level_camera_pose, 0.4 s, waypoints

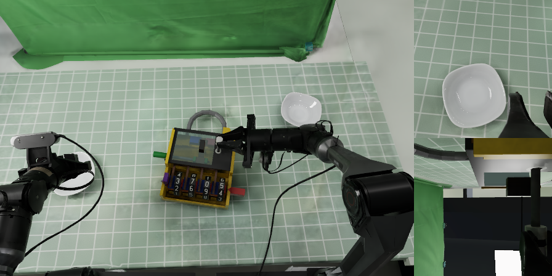R 44 720 340, -93 33 13, -14 1 -99, 16. L -327 663 266, -8 77 64, 99 0 12, 26. Camera 860, 0 90 44, 100 0 0
R511680335407533513486501401016 L418666316492577564599500512026

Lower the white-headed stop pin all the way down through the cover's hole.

R511686335407534514485500401000 L419666317492577564599500512027
